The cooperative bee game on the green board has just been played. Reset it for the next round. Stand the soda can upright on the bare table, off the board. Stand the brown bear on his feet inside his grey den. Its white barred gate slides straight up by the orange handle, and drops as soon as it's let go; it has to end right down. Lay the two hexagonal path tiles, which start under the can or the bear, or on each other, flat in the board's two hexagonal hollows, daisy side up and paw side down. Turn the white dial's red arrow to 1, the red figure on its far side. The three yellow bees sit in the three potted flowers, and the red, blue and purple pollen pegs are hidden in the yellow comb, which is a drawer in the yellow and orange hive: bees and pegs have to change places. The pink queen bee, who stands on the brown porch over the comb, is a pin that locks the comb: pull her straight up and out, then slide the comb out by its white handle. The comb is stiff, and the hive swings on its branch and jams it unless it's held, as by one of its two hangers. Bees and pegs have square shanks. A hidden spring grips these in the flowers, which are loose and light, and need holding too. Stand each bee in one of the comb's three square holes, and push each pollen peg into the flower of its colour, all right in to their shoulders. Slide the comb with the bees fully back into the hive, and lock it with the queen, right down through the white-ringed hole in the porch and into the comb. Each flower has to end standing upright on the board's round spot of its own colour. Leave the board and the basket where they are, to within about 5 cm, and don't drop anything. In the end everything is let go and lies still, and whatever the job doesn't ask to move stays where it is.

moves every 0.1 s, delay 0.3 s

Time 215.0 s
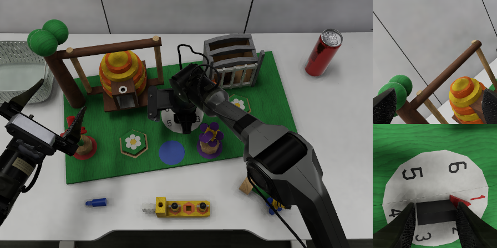C565 R496717357493598516492483598038 L442650334536511592577553463081

R502499500501495497490
R502499499501496497490
R502500500501497498490
R501500500
hold
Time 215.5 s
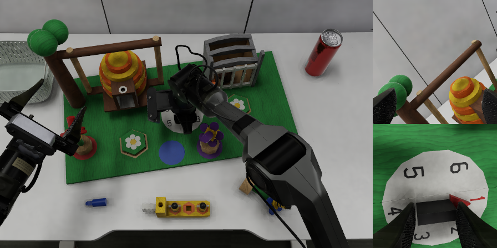C565 R496717357494598517488483598038 L442650334536511592577553463081

hold
hold
hold
R501500500500501500517
R501500500500501500517
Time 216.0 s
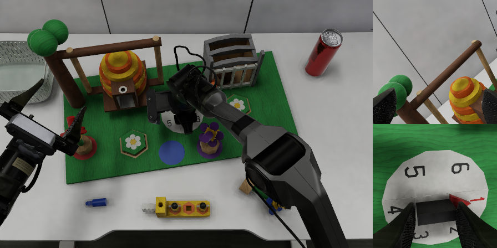C565 R496717357495598517486482597038 L442650334536511592577553463081

R501500499499502501510
R498500497498503502500
R497500497498503503500
R497499497498502503500
R498495497498502502500
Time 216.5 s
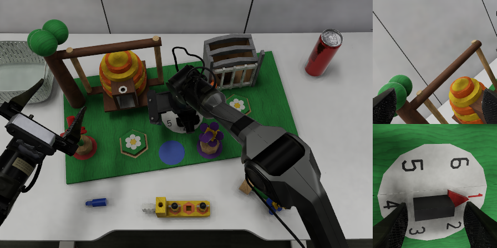C565 R497718357498598519483481597053 L442650334536511592577553463081

R498490497
R501480497
R501470496
R501455497503502503500
R500445497505503505500
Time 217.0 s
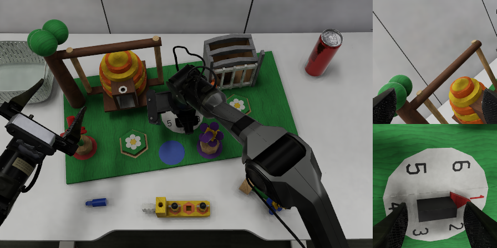C565 R497716356497598517484482597053 L442650334536511592577553463081

R503433496506506508500
R507428492506508509500
R517431483504512509500
R525436476503515509500
R535462465497519506486
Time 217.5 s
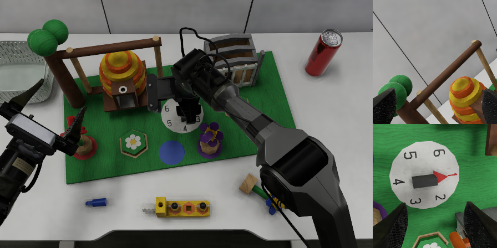C565 R498692355490596525491474596053 L442650334536511592577553463081

R543484459492522504486
R547515456487524499494
R548535454485524496500
R545548455484522493500
R542552457485520493500
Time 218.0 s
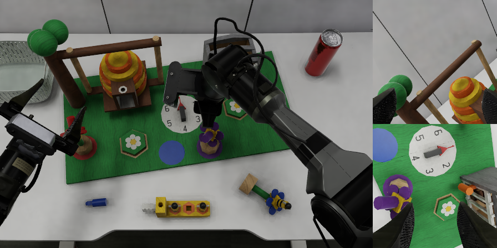C565 R512675341490596525517477596040 L442650334536511592577553463081

R540551458487519493500
R540550457488518493500
R538545457490518493500
R537542457491517494500
R528531467495514496500
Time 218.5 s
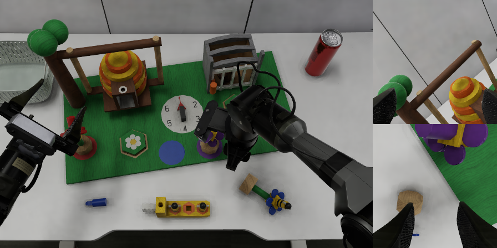C565 R531696319506600502542496590040 L442650334536511592577553463081

R520522477497510497500
R509511489499506499500
R503505497500503500500
R500502501
R500502502
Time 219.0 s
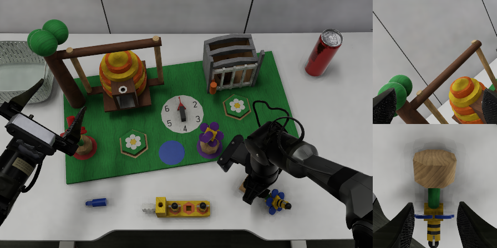C565 R543708304513599490557500582040 L442650334536511592577553463081

R500502502
R500502502
hold
hold
hold
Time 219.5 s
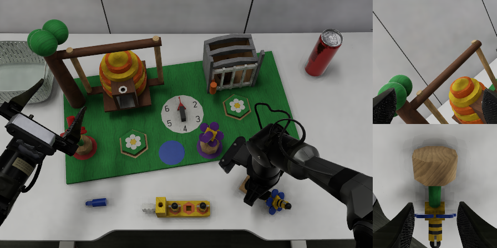C565 R543708305513599491558500582040 L442650334536511592577553463081

hold
R500504499
R500507499
R501514499
R501520498
R502523498500501500500
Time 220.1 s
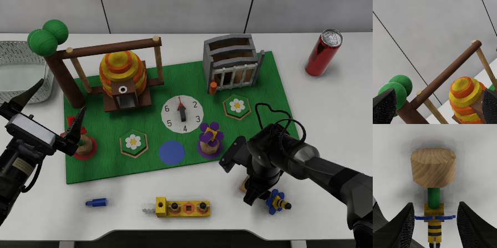C565 R543709305512599491558500581040 L442650334536511592577553463081

R502524498
R502519499
R501514500
R501508501
R501504501
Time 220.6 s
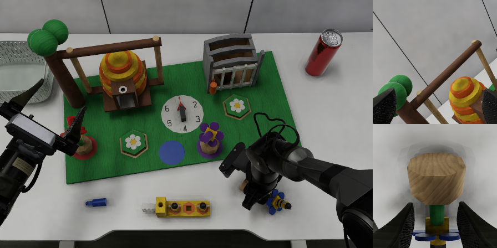C565 R543718303512599491560501580040 L442650334536511592577553463081

R501502500
R502501500
R502501500
hold
hold
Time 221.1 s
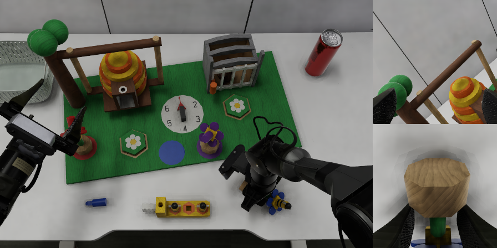C565 R543719304511599491560501580040 L442650334536511592577553463081

hold
R500500500500500499460
R500500500500500499460
R500500500500500500476
R499500500501500500486
R499500500501499500486
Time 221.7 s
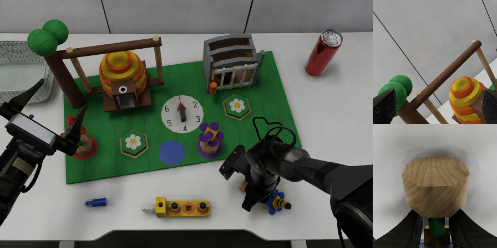C565 R543720304512599491560500580015 L442650334536511592577553463081

R500500500500500500486
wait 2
R500497500
R500494500
R498485502500501501490
R496476505500503502490
R488466514499513507490
R481459523498522512490
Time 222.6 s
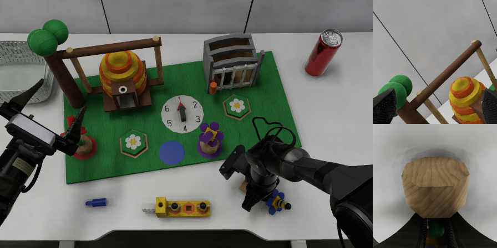C565 R543719304512599491560500580015 L442650334536511592577553463081

R474453530497532519490
R471450532495538523490
R470450530494542526490
R471450528493542527490
R470452526493542527490
